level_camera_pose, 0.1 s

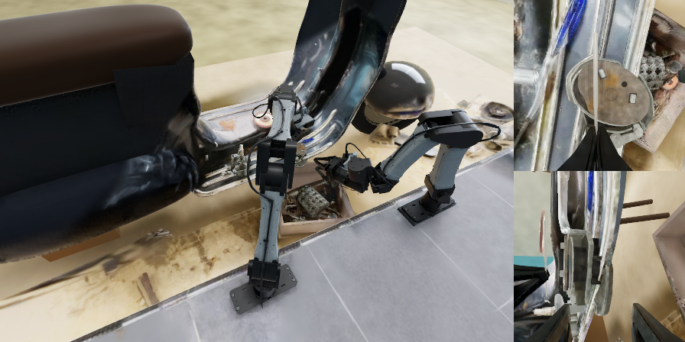R 230 735 668, -66 23 72, 27 96 -7, 45. L 133 682 726, 30 93 23, 59 1 -81, 3. Camera 769, 0 76 65, 100 0 0
R558684417434523572527596493045 L533671432530593523559501419003

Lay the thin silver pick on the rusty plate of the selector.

R559685416433526569531595494046 L536669431534592521555499417000
